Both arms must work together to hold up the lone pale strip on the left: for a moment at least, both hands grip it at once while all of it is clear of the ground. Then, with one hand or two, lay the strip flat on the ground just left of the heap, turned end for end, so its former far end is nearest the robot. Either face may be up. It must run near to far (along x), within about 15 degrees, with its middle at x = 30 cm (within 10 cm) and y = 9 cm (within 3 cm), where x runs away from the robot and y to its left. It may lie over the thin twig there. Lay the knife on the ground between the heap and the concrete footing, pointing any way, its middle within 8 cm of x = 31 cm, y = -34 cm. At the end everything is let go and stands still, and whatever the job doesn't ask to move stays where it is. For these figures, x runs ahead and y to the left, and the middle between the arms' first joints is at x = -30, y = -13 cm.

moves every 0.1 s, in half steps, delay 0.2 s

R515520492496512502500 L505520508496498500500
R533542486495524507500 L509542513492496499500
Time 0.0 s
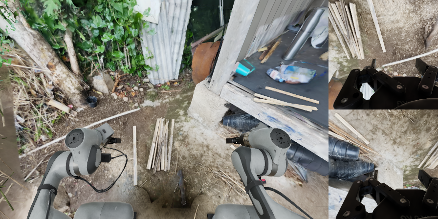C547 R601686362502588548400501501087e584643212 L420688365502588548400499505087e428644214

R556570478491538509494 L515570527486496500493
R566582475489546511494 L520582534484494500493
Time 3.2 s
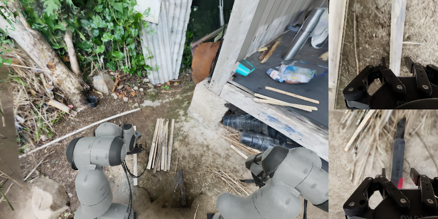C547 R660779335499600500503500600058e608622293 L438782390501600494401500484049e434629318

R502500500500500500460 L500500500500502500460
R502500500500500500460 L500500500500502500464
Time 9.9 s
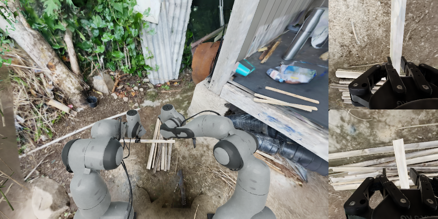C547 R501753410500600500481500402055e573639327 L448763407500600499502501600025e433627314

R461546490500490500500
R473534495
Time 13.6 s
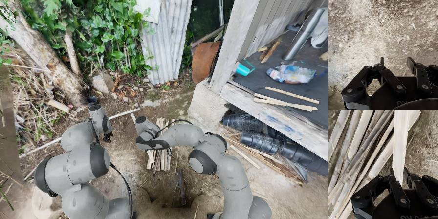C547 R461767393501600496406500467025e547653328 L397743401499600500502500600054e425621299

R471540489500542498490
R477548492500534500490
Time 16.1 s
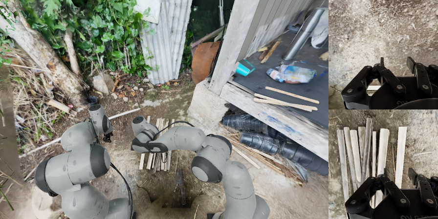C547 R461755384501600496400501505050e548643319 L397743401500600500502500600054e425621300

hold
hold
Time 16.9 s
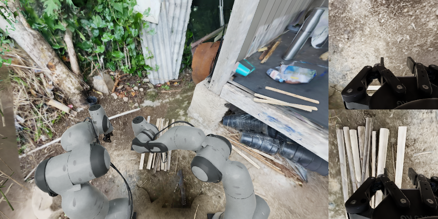C547 R461755384501600496400501505050e548643319 L397743401500600500502500600054e425621300

hold
hold
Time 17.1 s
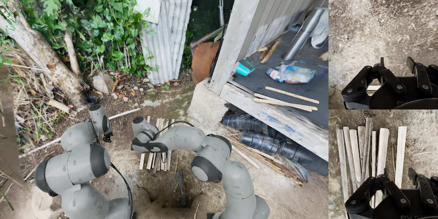C547 R461755384501600496400501505050e548643319 L397743401500600500502500600054e425621300

hold
hold
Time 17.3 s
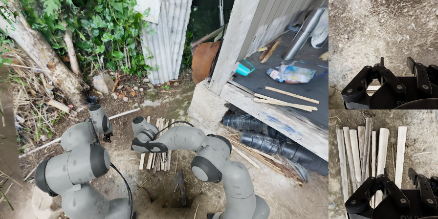C547 R461755384501600496400501505050e548643319 L397743401500600500502500600054e425621300

done
